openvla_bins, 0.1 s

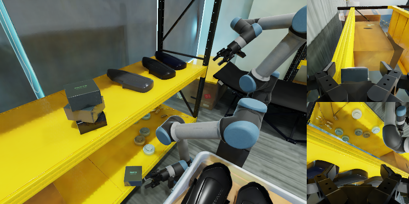R 428 -272 1067, -71 60 36, 4 55 -83, 85. L -49 508 981, -90 24 -36, 0 -84 -55, 85. Camera 1231, 0 -83 -55

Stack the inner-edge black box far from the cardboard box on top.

128 128 128 128 128 128 255 129 128 127 128 128 128 255
